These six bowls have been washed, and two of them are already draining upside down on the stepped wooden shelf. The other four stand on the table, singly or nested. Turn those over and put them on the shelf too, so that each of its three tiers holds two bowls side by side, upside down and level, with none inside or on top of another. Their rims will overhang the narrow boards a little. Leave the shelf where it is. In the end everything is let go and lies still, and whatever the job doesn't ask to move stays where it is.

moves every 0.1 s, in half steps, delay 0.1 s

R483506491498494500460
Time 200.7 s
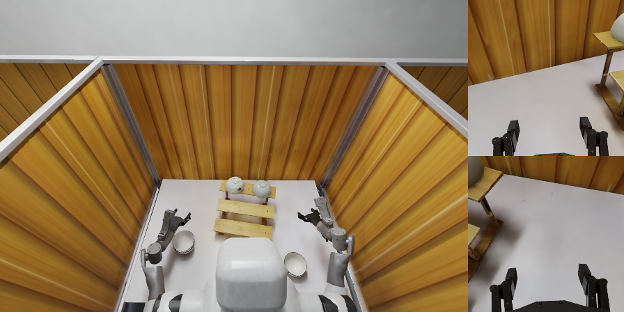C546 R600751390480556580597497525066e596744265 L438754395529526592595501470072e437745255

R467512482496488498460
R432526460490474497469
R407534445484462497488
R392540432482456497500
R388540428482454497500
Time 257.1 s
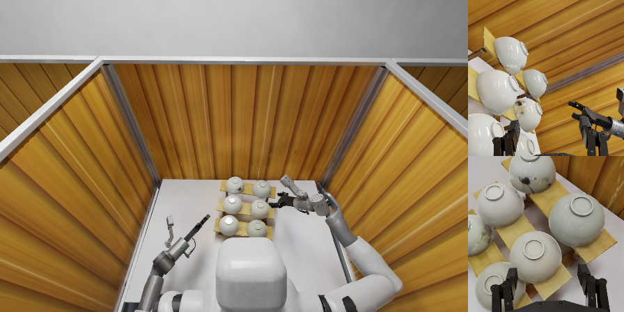C546 R556731397445564553569500572071e634704296 L475732374563497578528408474071e420731244

done
